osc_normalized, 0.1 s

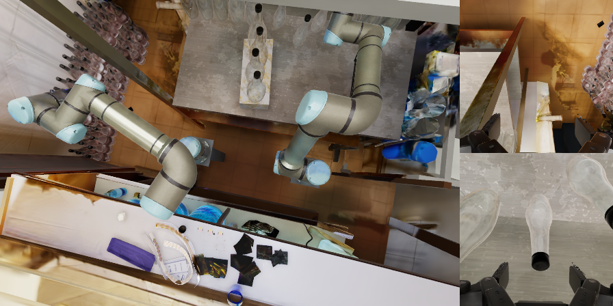R 796 -233 260, 57 4 -82, -6 100 1, 73. L 156 690 429, 49 -1 -87, 3 100 0, 88. Camera -26 -5 1282, 4 11 -99, 19 -98 -10

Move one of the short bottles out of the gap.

[0.050, 0.000, -0.067, 0.000, 0.000, 0.000, -0.36, 0.000, 0.000, 0.000, 0.000, 0.000, 0.000, -1.00]
